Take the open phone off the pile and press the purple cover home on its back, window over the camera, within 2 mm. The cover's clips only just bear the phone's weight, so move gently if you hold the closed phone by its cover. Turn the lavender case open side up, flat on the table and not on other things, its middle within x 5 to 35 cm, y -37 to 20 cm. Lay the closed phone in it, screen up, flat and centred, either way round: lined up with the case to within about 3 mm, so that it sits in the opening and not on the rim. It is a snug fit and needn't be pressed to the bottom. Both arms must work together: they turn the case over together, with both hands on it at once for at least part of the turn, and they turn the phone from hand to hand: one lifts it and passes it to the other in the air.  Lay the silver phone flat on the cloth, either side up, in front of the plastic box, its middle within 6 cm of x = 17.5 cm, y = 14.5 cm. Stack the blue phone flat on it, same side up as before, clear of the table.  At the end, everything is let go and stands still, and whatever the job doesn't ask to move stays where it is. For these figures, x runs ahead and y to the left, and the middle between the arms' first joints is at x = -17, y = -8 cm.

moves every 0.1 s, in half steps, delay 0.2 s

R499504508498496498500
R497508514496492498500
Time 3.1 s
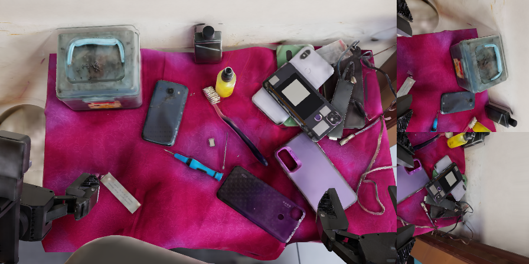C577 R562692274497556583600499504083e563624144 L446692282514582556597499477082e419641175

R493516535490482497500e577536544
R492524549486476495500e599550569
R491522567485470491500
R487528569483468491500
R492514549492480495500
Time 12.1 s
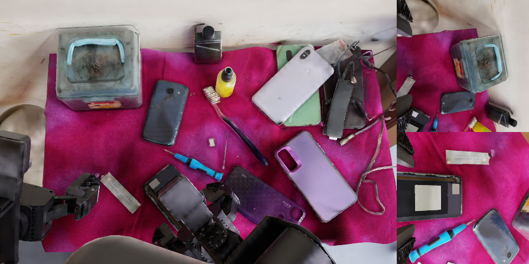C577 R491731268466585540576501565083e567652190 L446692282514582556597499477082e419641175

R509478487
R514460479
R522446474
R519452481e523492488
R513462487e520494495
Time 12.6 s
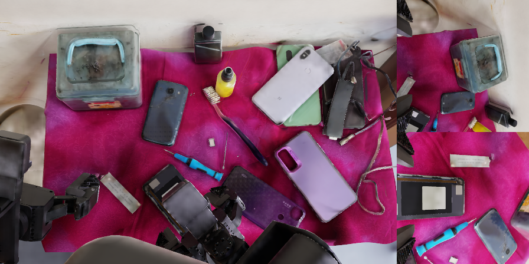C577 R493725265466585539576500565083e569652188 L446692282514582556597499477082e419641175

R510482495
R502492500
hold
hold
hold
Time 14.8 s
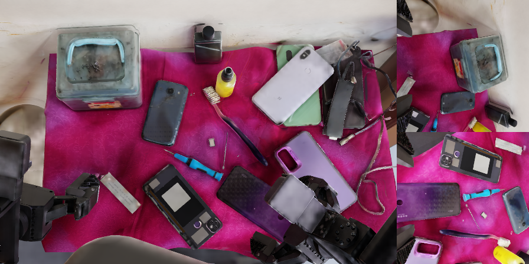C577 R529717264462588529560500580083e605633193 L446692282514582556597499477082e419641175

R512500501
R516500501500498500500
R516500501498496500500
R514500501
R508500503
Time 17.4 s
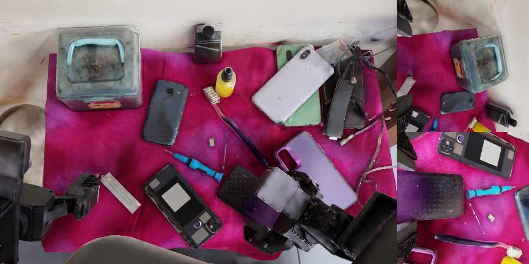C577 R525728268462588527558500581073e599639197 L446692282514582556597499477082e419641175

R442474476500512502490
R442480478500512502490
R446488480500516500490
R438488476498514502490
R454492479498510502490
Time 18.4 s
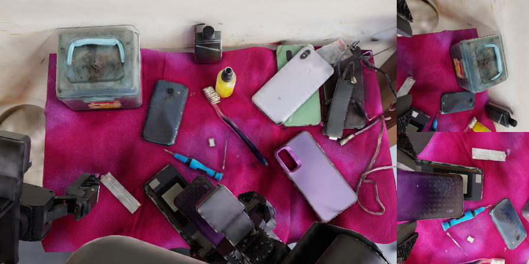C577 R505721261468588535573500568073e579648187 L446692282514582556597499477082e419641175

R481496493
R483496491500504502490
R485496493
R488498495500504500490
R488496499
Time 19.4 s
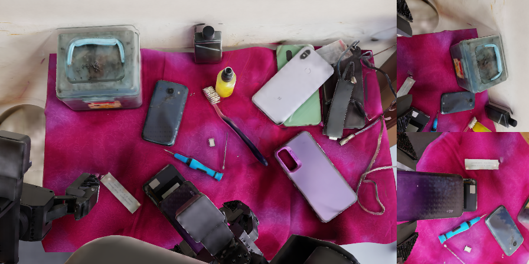C577 R499720258469588536576500565073e571650185 L446692282514582556597499477082e419641175

R487508513
R474516528
R467524541
R465528543
R471532536
R480530522e495506534
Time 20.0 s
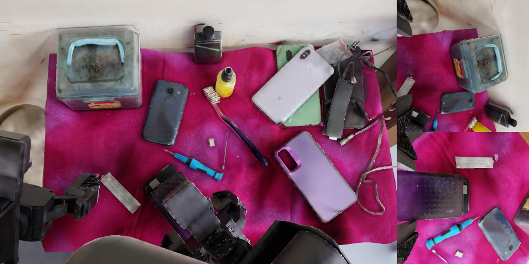C577 R494723264469588536576500565073e568652189 L446692282514582556597499477082e419641175

R489526511e506502526
R500522506
R500518502
R500514498
R502512498
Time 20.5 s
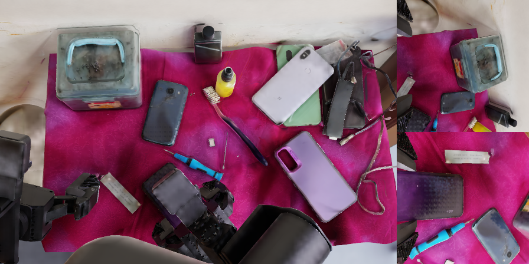C577 R491729268469588537576500564074e566653195 L446692282514582556597499477082e419641175

R500506498500498500514
R502506498500498500510
R504506496500500500508
R500500500500500500505
hold
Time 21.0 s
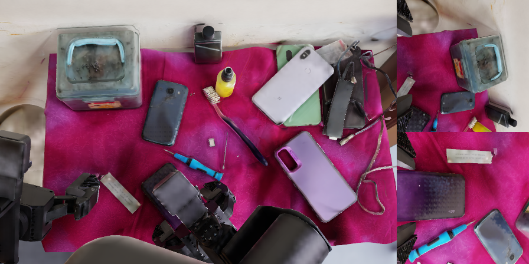C577 R491731268469588537576500565081e566653195 L446692282514582556597499477082e419641175

hold
hold
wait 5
R504488496
R507476491e518496503
R517458483e524494494
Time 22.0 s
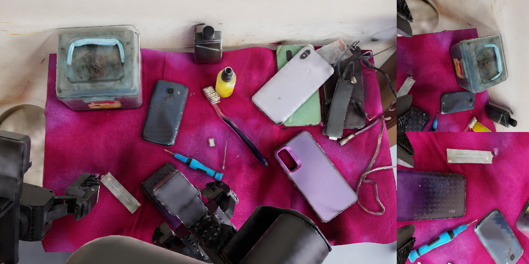C577 R491731268469588536576500565083e567653195 L446692282514582556597499477082e419641175

R525444480
R517446481
R515458483
R511480489
R506494496
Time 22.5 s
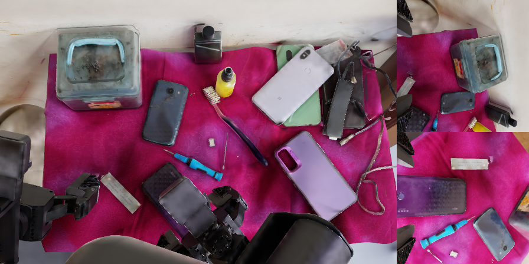C577 R494719264469588537576500565083e570652193 L446692282514582556597499477082e419641175

R504502498
R504502498
R504502498
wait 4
R514500501
R526498504498502498500
R551498508
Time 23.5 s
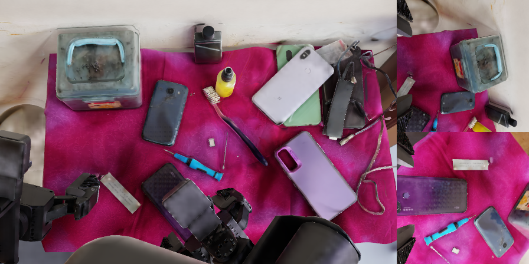C577 R496718263469588536576500565083e572651191 L446692282514582556597499477082e419641175

R563496511496504498500
R565498511498504496500
R559494512498504498500
R567496509496504498500
R575496515496504496500e553480508
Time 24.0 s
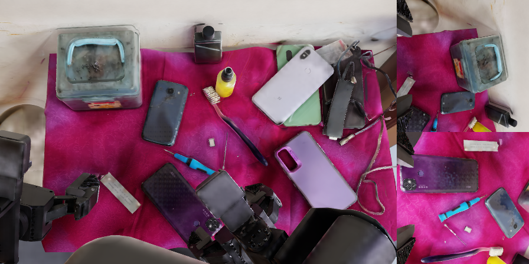C577 R508718265472589535578500563083e578650191 L446692282514582556597499477082e419641175

R551496510e541484509
R555496518502504496500
R561494514500504498500
R575496513496504498500
R549496510
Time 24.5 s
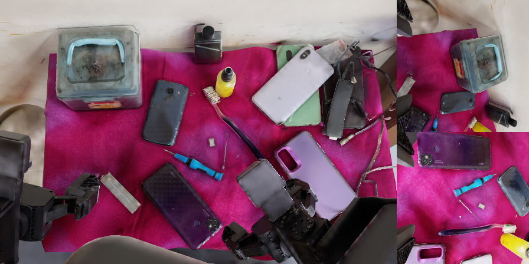C577 R523717267474591533579500561083e587646192 L446692282514582556597499477082e419641175

R549496512500504498500
R557496508498504498500
R575496515498504496500e553464512
R549496510e543470515
R553498516500504496500
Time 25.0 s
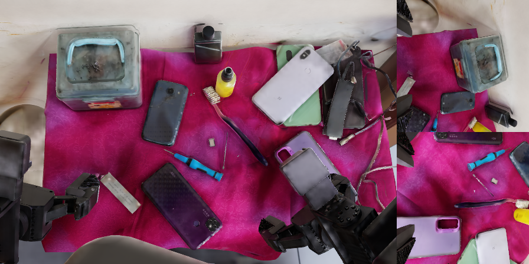C577 R539716268476592530581501559083e597640192 L446692282514582556597499477082e419641175

R545498509
R551500510498504498500
R538500505
R531500506498502498500e525480512
R518500503e521482513
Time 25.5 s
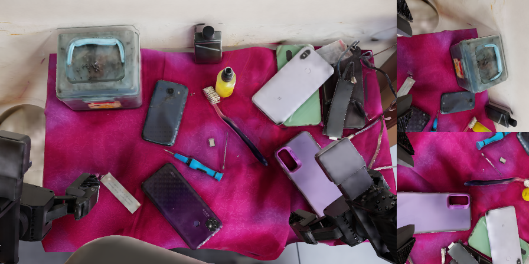C577 R550716271479593530582500557083e604634193 L446692282514582556597499477082e419641175

R517500507
R512500503
R516502503
R516500503498502500500
R516500503
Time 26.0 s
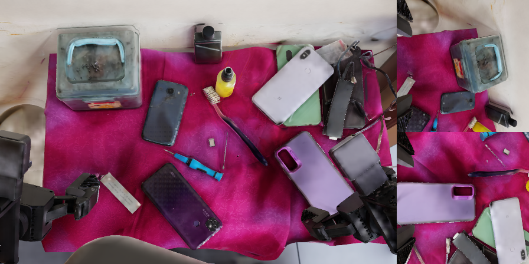C577 R555715271480593530582500557083e609630194 L446692282514582556597499477082e419641175

R514500503e515486509
R510500503e515484511
R506502502
hold
hold
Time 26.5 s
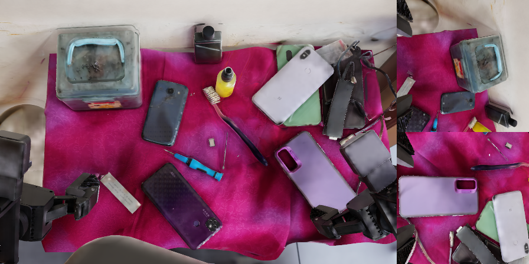C577 R558715272480594529583500556083e611627196 L446692282514582556597499477082e419641175

hold
R498510504498500502500
R497518510496500504500
R491534521493500509500
R486546527491500515500
R488552527491500513500
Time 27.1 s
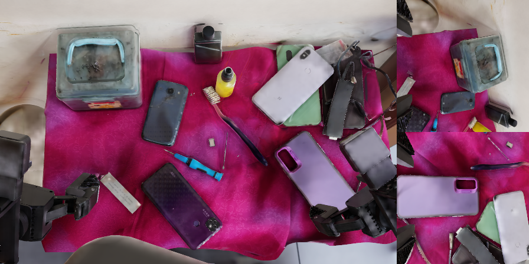C577 R557719273477594526583505556083e611628198 L446692282514582556597499477082e419641175

R493554521493500511500
R493542513496500506500
R498534504
R492518499
R490510495
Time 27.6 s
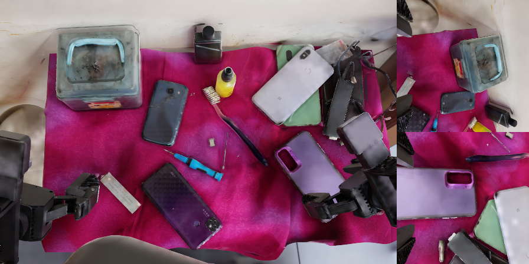C577 R556730278470593522582513556083e608631204 L446692282514582556597499477082e419641175

R490506497
R490506495502500498500
R494506494503500492500
R492506495505500490500
R490506497507500491500
